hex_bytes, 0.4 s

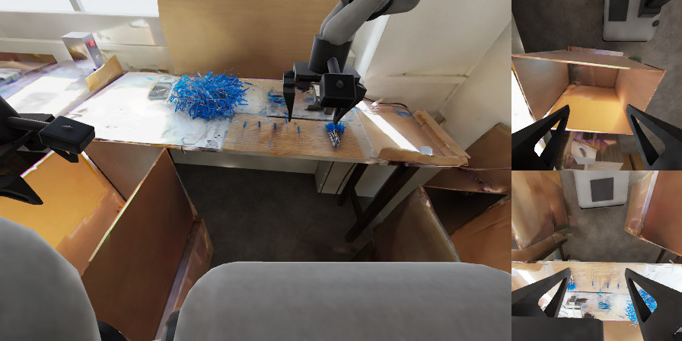R 119 204 348, -1 100 -1, -100 0 8, 89. L -338 248 218, -1 100 3, 1 3 -100, 89. Base. Camera 412, 1 72 69, 100 -2 0

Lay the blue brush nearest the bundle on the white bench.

80080080080080080001680080080080080080001D8FE7DD814
